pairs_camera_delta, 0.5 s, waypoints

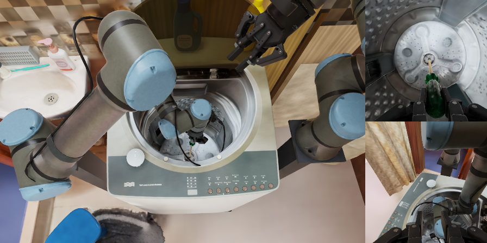R 126 -139 563, -62 58 53, -45 -81 37, 32. L 50 80 1142, -4 40 91, 76 61 -24, 26. Camera 824, -2 -40 -92

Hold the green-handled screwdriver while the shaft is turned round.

R: position x=+0 y=+0 z=+0 rotation rx=+0.0 ry=+0.1 rz=+0.0 grip=+1 | L: position x=+42 y=-60 z=-168 rotation rx=+6.8 ry=+5.3 rz=-13.3 grip=-26
